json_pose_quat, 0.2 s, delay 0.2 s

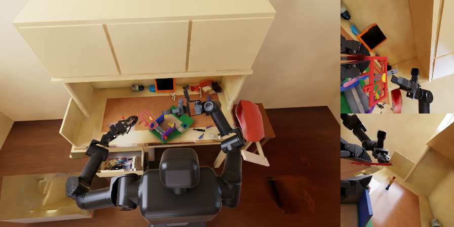R 527 54 221, 2 97 -23, 55 -21 -81, 29. L 508 248 199, 63 -78 -1, -74 -59 -34, 9. Camera -165 36 1249, 55 -2 -83, -5 -100 -1
{"right": {"position": [0.527, 0.054, 0.221], "rotation": [0.592, -0.754, -0.216, -0.186], "gripper": 0.029}, "left": {"position": [0.508, 0.248, 0.199], "rotation": [0.192, 0.577, -0.412, 0.679], "gripper": 0.009}}

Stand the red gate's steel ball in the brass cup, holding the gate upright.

{"right": {"position": [0.528, 0.101, 0.207], "rotation": [0.591, -0.756, -0.215, -0.184]}, "left": {"position": [0.536, 0.210, 0.200], "rotation": [0.194, 0.576, -0.415, 0.678], "gripper": 0.000}}
